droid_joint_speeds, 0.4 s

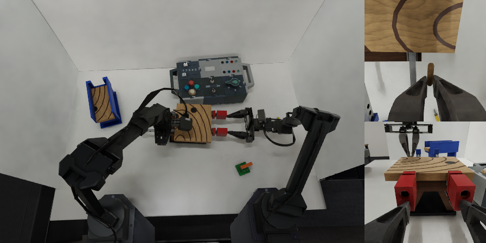R joints -17 48 26 -101 -92 15, 352 -180 94, 8 100 -1, 100 -8 1, 66. L joints -33 13 23 0 54 63, 311 102 116, -2 1 -100, -99 11 2, 6. Camera -20 32 1017, 39 -1 -92, -4 -100 -1

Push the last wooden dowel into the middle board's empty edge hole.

[0.00, 0.00, 0.00, 0.00, 0.00, 0.00, 0.00, -0.04, 0.04, -0.01, 0.00, -0.02, -0.04, 1.00]
